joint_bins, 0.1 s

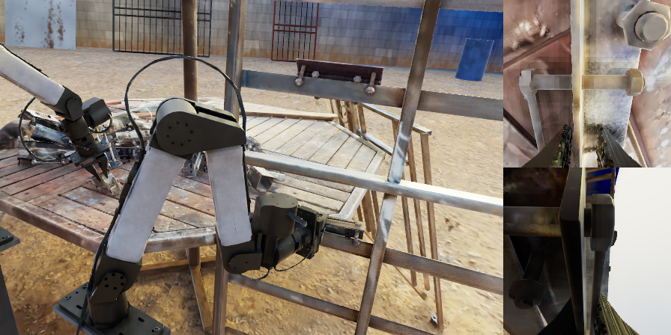R joints -45 113 32 78 -35 -96, 374 -472 110, 98 -18 -6, 7 7 100, 10. L joints -2 92 52 -33 6 -71, 326 198 31, 28 -12 -95, 88 -36 30, 19. Camera -301 -667 519, 80 45 -40, 51 -86 6

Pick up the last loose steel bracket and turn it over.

128 128 128 128 129 128 0 128 128 128 128 128 128 52
